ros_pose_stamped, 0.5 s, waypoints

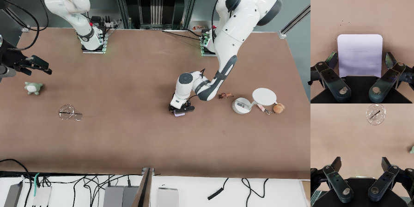R 541 -474 437, -6 4 -100, 5 -100 -4, 85. L 582 194 7, 23 5 -97, 20 -98 0, 85. Camera 838 24 933, -32 0 -95, -2 100 1
right_pose: {position: {x: 0.5409, y: -0.4742, z: 0.4368}, orientation: {x: -0.999, y: -0.023, z: 0.030, w: 0.020}}
right_gripper: {position: 0.0846}
left_pose: {position: {x: 0.5817, y: 0.1939, z: 0.0073}, orientation: {x: -0.988, y: -0.101, z: -0.119, w: 0.012}}
left_gripper: {position: 0.0846}

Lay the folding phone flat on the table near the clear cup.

left_pose: {position: {x: 0.5820, y: 0.1940, z: 0.0084}, orientation: {x: -0.987, y: -0.104, z: -0.120, w: 0.013}}
left_gripper: {position: 0.0430}
